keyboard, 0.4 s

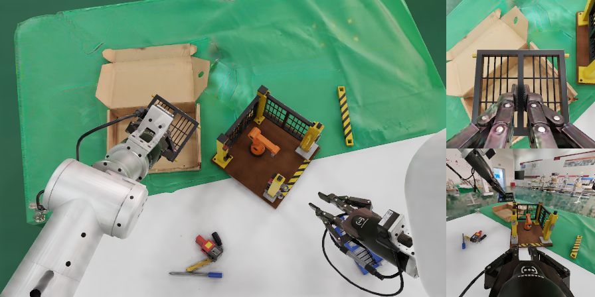R 226 881 172, -60 57 56, 68 0 74, 28. L -139 811 327, 10 81 58, 82 26 -50, 8. Camera 988, 0 94 33, 100 0 0

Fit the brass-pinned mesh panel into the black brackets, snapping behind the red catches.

L> d16 r28 s9 i4 e14 j6 x8
